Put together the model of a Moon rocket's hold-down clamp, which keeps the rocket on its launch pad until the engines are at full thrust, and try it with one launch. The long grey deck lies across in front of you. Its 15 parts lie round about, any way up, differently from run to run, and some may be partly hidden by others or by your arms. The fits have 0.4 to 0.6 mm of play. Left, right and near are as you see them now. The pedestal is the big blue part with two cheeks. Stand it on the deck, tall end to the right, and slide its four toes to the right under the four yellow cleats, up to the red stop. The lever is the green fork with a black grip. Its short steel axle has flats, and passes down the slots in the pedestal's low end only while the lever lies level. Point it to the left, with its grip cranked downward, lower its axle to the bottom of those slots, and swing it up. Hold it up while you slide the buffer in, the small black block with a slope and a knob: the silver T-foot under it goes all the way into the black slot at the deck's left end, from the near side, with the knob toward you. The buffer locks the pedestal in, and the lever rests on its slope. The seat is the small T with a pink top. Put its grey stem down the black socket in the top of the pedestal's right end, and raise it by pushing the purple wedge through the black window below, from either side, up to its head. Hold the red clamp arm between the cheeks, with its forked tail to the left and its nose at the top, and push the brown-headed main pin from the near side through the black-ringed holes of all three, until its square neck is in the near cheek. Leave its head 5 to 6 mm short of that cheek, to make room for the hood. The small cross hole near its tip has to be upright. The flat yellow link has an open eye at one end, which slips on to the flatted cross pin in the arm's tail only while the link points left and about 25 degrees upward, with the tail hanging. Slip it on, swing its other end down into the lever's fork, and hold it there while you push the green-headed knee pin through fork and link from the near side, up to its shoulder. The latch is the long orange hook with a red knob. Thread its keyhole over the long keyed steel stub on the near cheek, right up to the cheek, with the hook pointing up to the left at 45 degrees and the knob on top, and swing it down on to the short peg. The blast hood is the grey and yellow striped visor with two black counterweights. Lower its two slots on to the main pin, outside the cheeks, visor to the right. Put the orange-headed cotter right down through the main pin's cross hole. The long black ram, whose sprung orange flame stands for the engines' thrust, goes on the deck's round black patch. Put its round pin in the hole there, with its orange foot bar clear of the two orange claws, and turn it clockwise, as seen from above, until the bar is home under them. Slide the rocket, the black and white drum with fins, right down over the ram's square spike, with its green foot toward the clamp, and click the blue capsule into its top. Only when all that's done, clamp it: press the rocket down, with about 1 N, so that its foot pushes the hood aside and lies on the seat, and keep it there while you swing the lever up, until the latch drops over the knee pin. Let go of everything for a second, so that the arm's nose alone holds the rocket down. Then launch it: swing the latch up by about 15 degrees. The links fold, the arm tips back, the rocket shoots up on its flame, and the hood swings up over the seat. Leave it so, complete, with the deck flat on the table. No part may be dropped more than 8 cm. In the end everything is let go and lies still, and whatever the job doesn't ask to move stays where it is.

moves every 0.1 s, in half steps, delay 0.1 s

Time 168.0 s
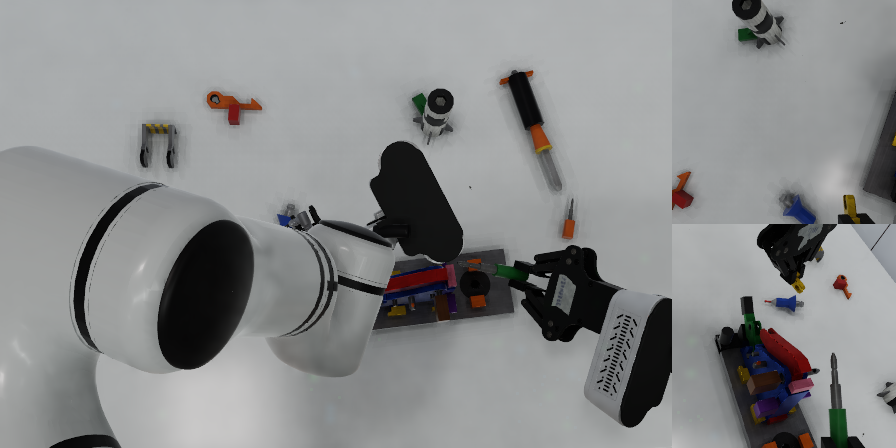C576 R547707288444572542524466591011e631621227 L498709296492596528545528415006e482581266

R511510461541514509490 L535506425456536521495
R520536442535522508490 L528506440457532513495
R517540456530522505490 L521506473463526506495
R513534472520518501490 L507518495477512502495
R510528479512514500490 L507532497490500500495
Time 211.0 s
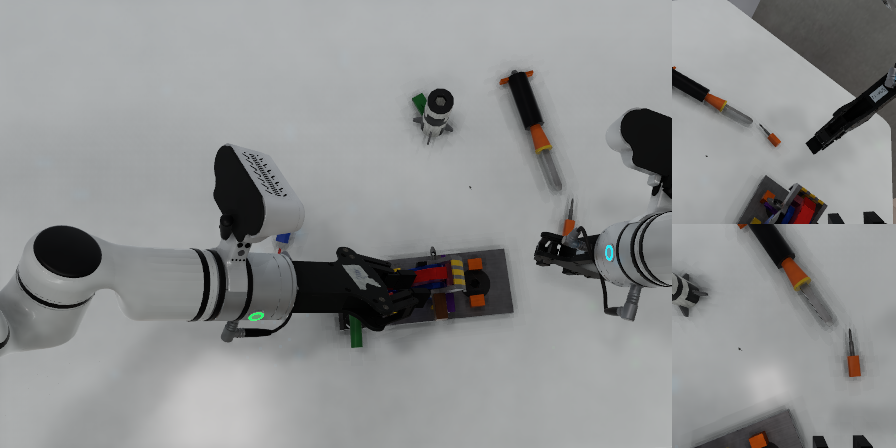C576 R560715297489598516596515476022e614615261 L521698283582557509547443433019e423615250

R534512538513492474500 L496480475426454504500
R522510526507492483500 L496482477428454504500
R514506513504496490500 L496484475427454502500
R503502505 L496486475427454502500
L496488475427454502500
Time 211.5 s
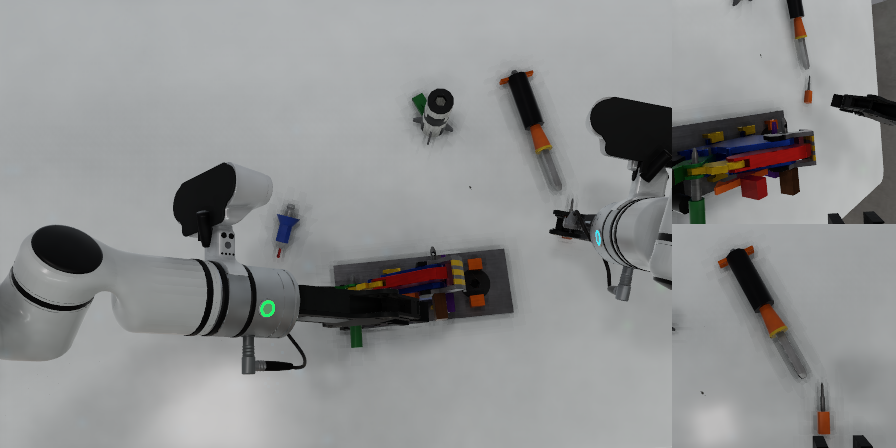C576 R567718304505597524598500482022e608616265 L520694277578563503562422510019e425602256

L498488475425454502500
L498490475425454502500
L498492475427454502500
L495498479435460503500
L497500481441464502500
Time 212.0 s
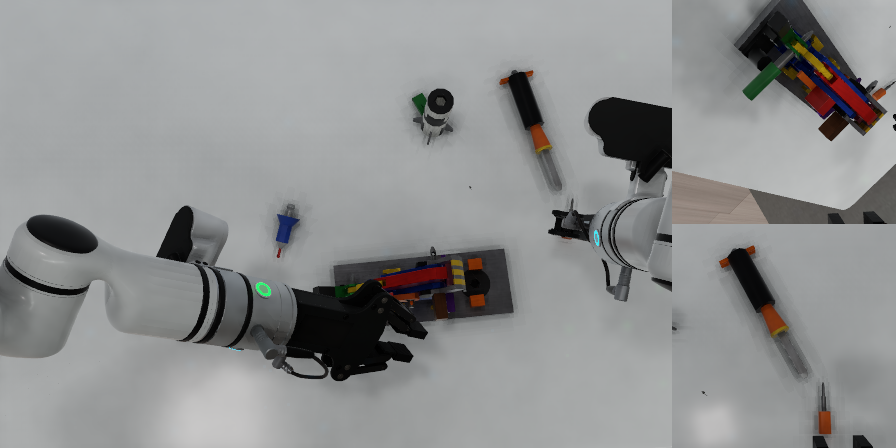C576 R566718304505597525598500482022e607616266 L519691270578562493542456580019e430594260

L500502486457474501500
L500504488469482501500
L499502496486492500500
L500502498
hold
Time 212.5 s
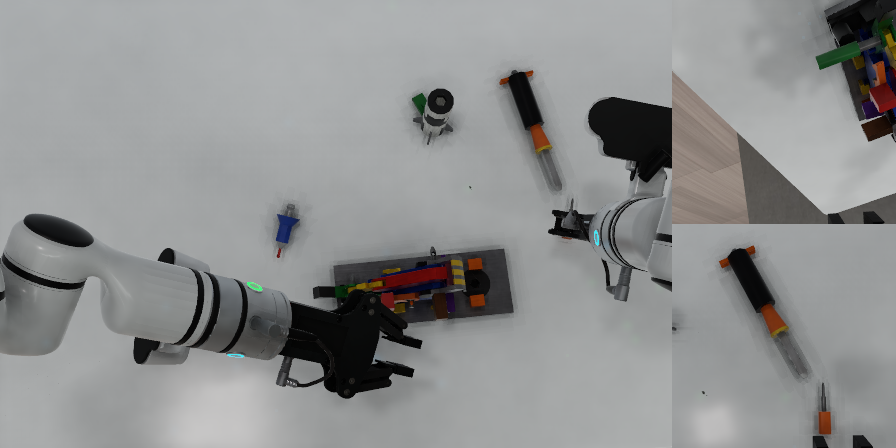C576 R566718304505597525598500482022e607616266 L519692268579560489526483595019e433594262

hold
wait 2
R503518517500500500493
R506536536500502500493
R510552540500504500494
R510560540
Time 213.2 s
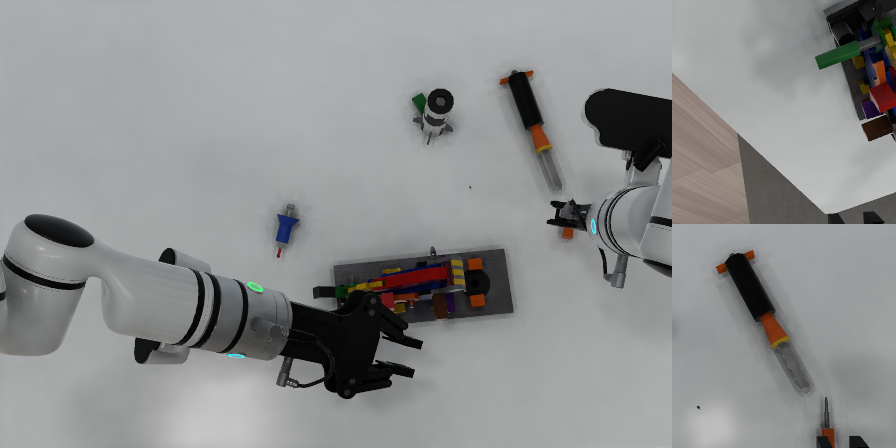C576 R567722309505597525598499482016e605618266 L519692268580560489526482595019e433594262

R506552525
R504540515
R499522504
R500510500
R500504500498500500485
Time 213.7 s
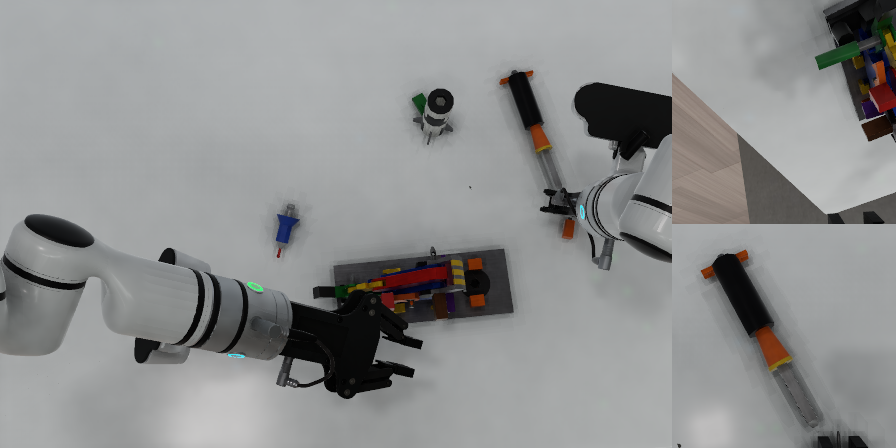C576 R568732314505597525598499482015e600624266 L519692268580560489526482595019e433594262

R500502498498500500485
R500500500500500500494
hold
hold
hold
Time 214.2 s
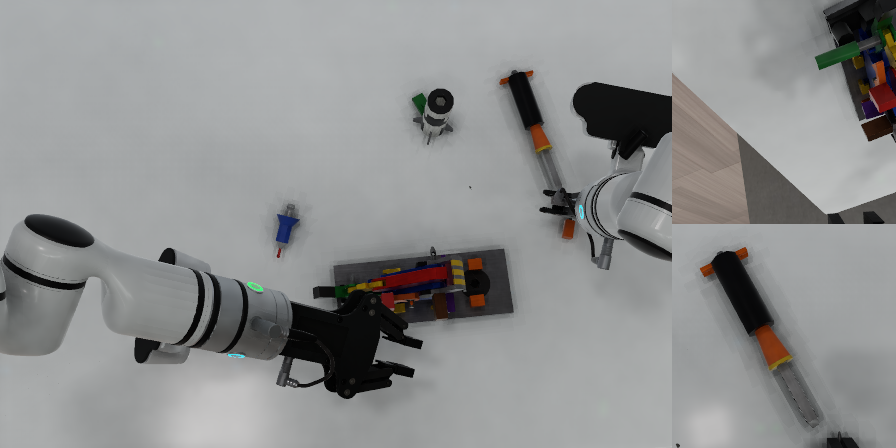C576 R568732314506597524598499482003e600623266 L519692268580560489526482595019e433594262

hold
R498476498500502502498
R498454498
R478452476491522519498
R455460452484542538498
R446472434480556549498
R443478430477560553498
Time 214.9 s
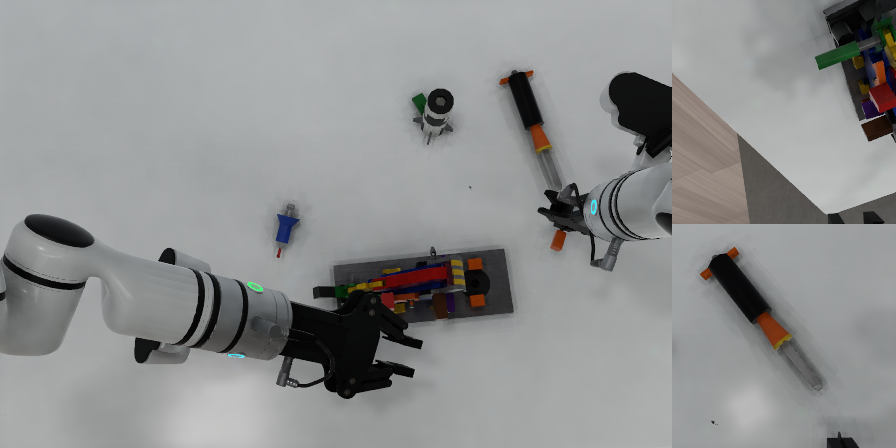C576 R562724306492598516591514461003e607620263 L519692268580560489526482595019e433594262

R438478425477562555498
R439478429477562555498
R438478425476562557498
R439478427476564557498
R440478425476562557498
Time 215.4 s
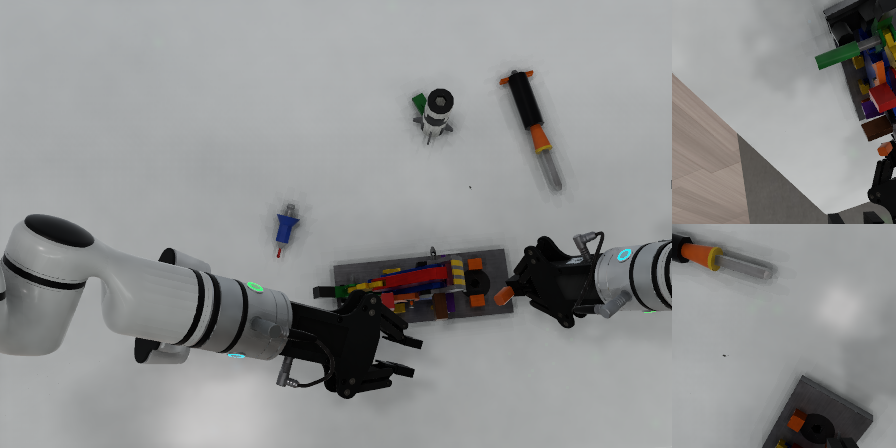C576 R547718287452587512542534416003e621627243 L519692268580560489526482595019e433594262

R437478427474562557498
R444480436478558549498
R451482443481552543498e474538366
R463486457487536532498e471526396
R476490474488526522498
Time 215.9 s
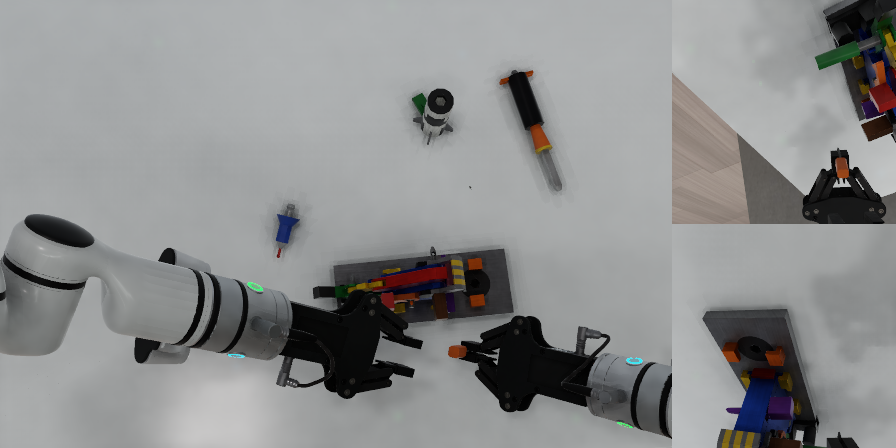C576 R533714271428564526484522404003e623637212 L519692268580560489526482595019e433594262

R489492492496514512498
R494498497499506504498
hold
hold
hold
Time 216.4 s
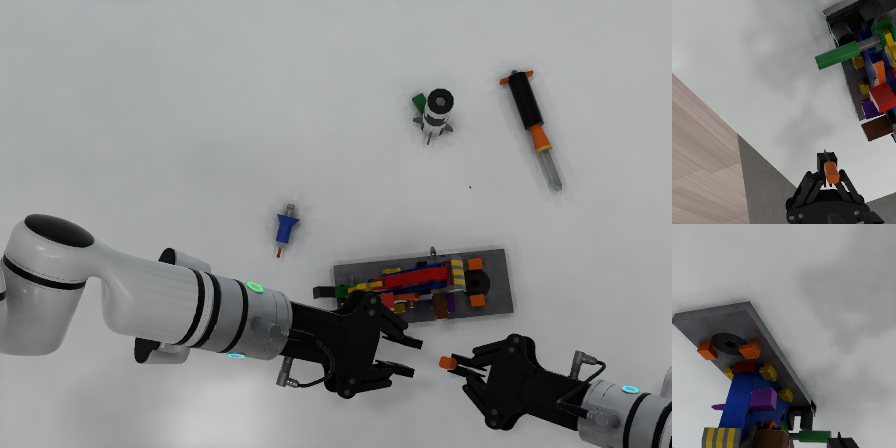C576 R531713268426560531474517405003e620639203 L519692268580560489526482595019e434595262

hold
L508516501
L516532503
L528550501
L534562502
L537554498
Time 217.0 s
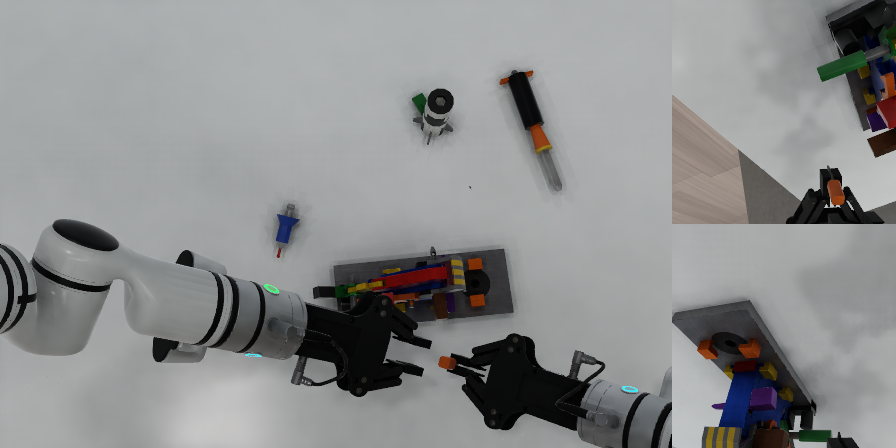C576 R531713269426560531474517405003e620639203 L522699268579560489526482595019e436600263

L537540496
L533526495
L525518496
L514510498
L508504499
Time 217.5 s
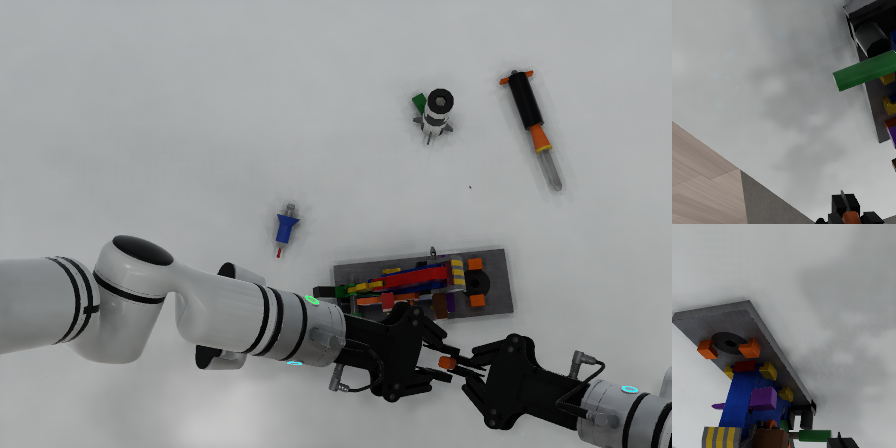C576 R531713269426560531474517405003e620639203 L530708267579560489526482595019e442610264

L502502500498498500481
L500500500498498500481
L500498500498500500490
L500498500500500500490
L500500500500500500490
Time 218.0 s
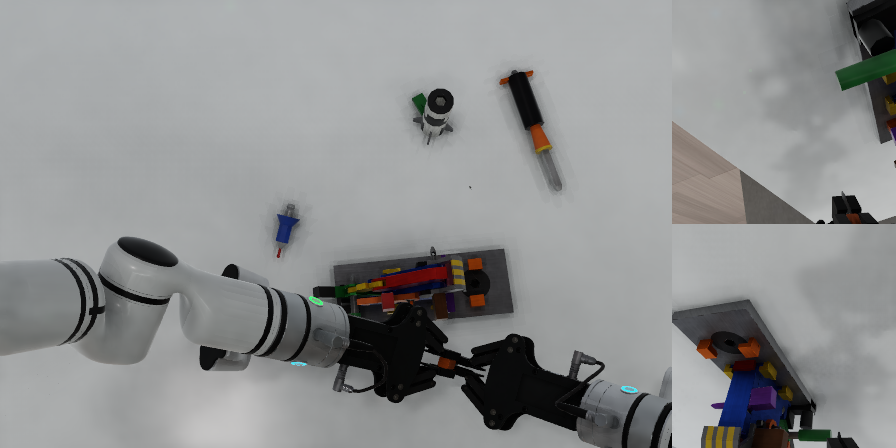C576 R531713268426560531474517405003e620639203 L530708267580560489526483595010e443610264

hold
R502500500500500500514
R502500500500500500509
R500500500500500500506
hold
R519486493
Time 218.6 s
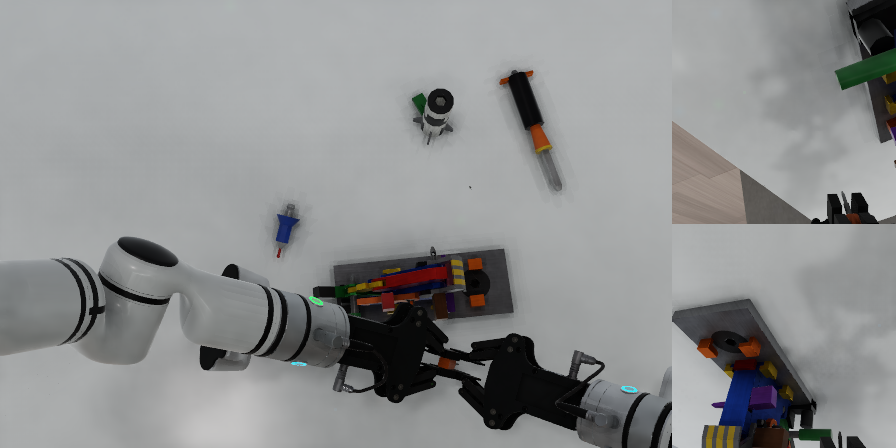C576 R531713269426560531474517405012e620638203 L530708267580560489526482595011e443610264

R537470484
R539476486521480497500
R530488491541458497500
R522508502551448496500 L498478512497494506490
R513516506560440496500 L498456526496490510490
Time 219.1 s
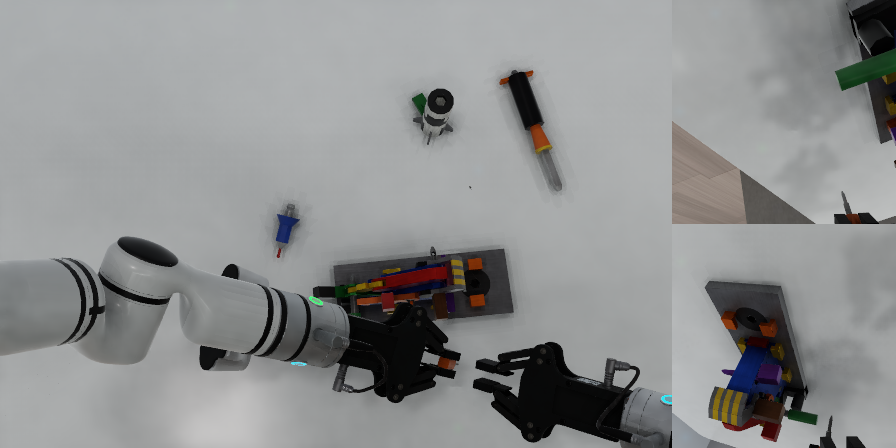C576 R537708266421555527495538408012e622636202 L530707268579560489525484595011e443608264

R505518509561438496500 L495428554497482520490
R505518509561438496500 L494416572493476527490
R503518507561436498500 L492440596492468537490
R503518509561436498500 L489472616491462543490
R503516509555444497500 L494518598496470538490
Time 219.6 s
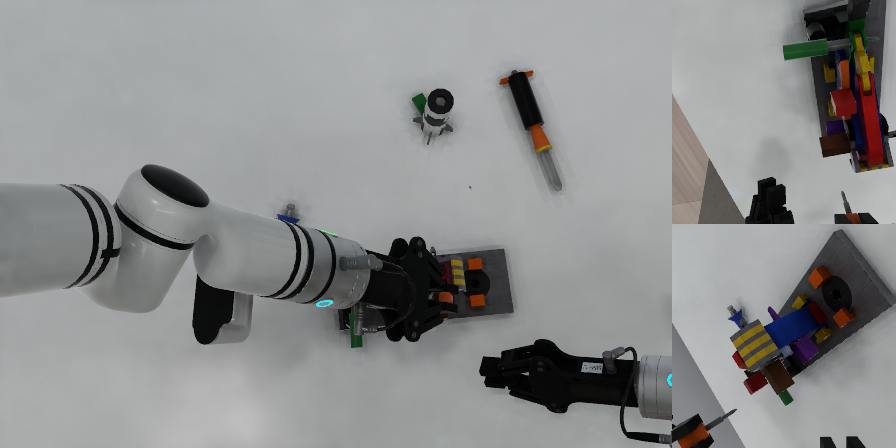C576 R539713266412548507541581457012e617643216 L528694284564577500502498600010e453585268

R503512507549450496500 L502548573499482528490
R502510502535462496500 L504558525497492516490
R499506504523474498500 L507544505501502506490
R500504502512486500500e487506516 L503524494
Re489506502 L498510498
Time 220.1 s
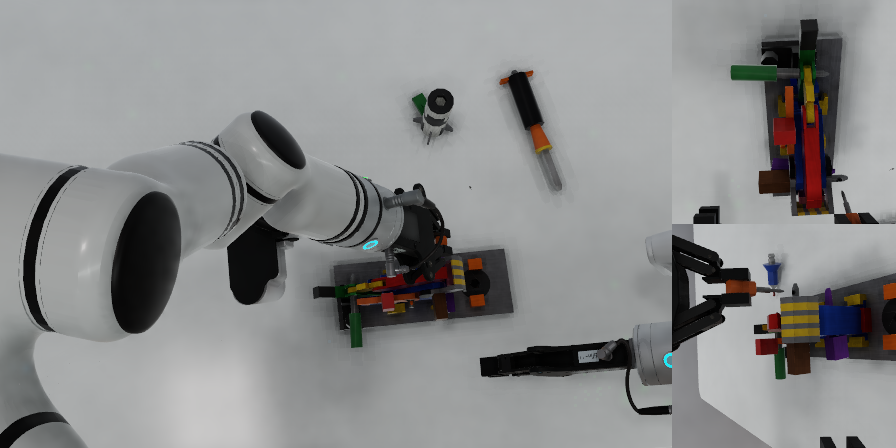C576 R540715267414550493550586503012e613643229 L528703296550586506489500599011e474584268

L498502502
hold
hold
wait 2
L498502498
L498506500500500502490
